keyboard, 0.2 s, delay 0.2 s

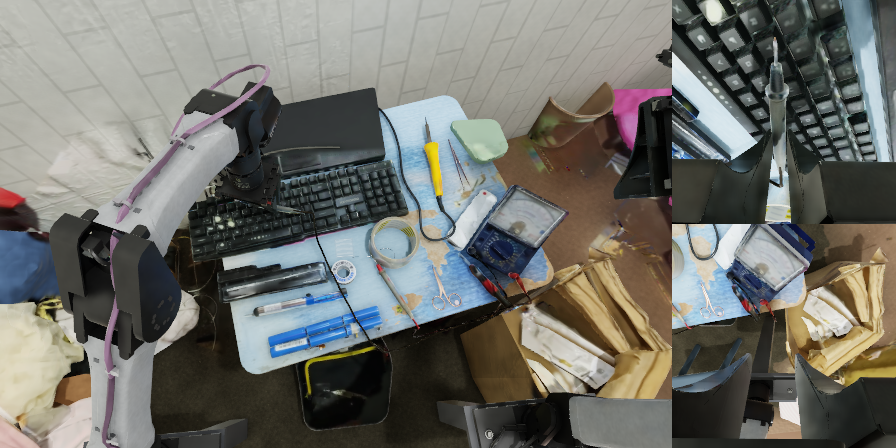R 364 388 219, -3 92 39, 100 0 8, 35. L -125 632 314, -9 100 1, 21 1 98, 11. Camera 697, 0 92 40, 100 0 0

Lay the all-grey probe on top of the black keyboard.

L> x11
